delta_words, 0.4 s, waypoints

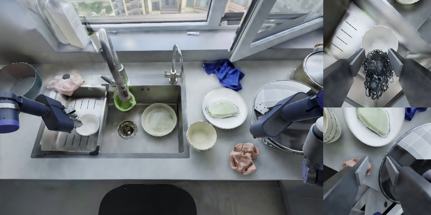R 328 600 211, 4 98 21, 78 -16 61, 33. L -407 725 274, 19 97 15, 62 0 -78, 45. Camera 965, -3 91 42, 100 3 0

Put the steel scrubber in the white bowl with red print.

R right 0 open 1 L right 16 down 51 away 4 cw 1 close 5
